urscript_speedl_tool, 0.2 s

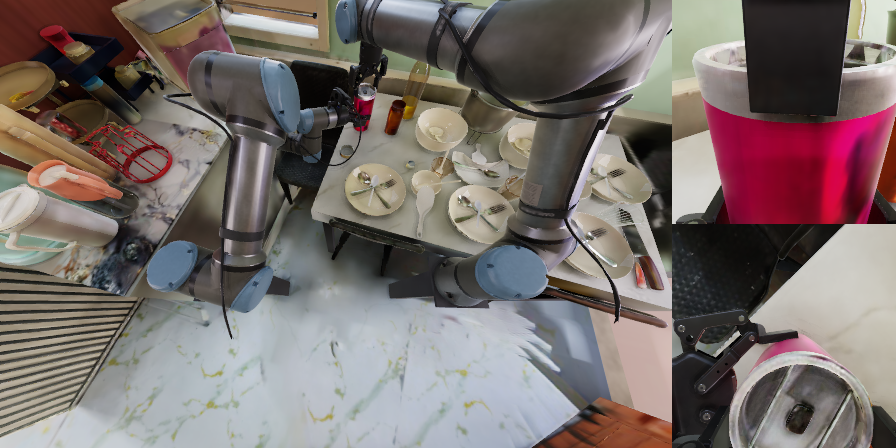R 111 489 764, -1 100 2, 88 0 48, 86. L 114 573 767, 79 28 55, 57 0 -82, 81. Camera 648, -1 92 38, 100 1 0

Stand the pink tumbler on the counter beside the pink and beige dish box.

speedl(in_tool([0.000, -0.001, -0.003, 0.00, 0.00, 0.00]), a=5) # right
rq_move(41) # right
speedl(in_tool([0.000, 0.000, 0.000, 0.00, 0.00, 0.00]), a=5) # left
rq_move(61) # left
